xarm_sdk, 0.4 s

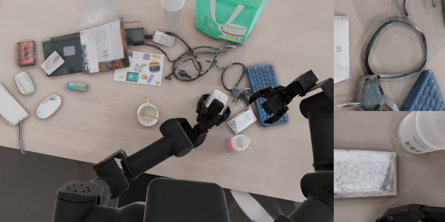R 441 -273 84, -26 25 -93, 69 72 0, 85. L 476 -128 6, 74 -33 -59, -40 -91 0, 92. Camera 154 42 1155, 20 4 -98, 18 -98 0
right.set_servo_cartesian([440.9, -272.5, 83.8, 180.0, -20.9, 136.1])
right.set_gripper_position(672)
left.set_servo_cartesian([475.9, -127.7, 5.5, 179.7, -54.1, -23.6])
left.set_gripper_position(725)

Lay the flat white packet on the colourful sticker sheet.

right.set_servo_cartesian([440.9, -272.6, 83.9, 180.0, -20.9, 136.1])
right.set_gripper_position(661)
left.set_servo_cartesian([475.3, -127.4, 5.9, 180.3, -54.2, -24.1])
left.set_gripper_position(569)
